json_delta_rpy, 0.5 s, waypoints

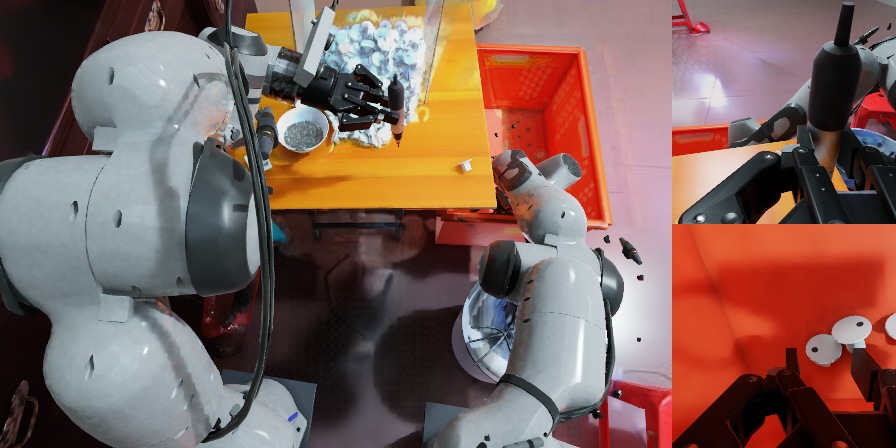R 645 -277 79, -3 42 -91, -29 -87 -39, 46. L 541 14 690, -8 -96 -27, -100 9 0, 26. Camera 65 1 1310, 37 12 -92, 15 -99 -7

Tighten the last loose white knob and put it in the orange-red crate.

{"right": {"position": {"x": 44.1, "y": -35.6, "z": 83.5}, "rotation": {"roll": -5.9, "pitch": -8.6, "yaw": 9.4}}, "left": {"position": {"x": 0.1, "y": 0.0, "z": -0.3}, "rotation": {"roll": -0.3, "pitch": -0.2, "yaw": -0.1}, "grip": 0.00}}
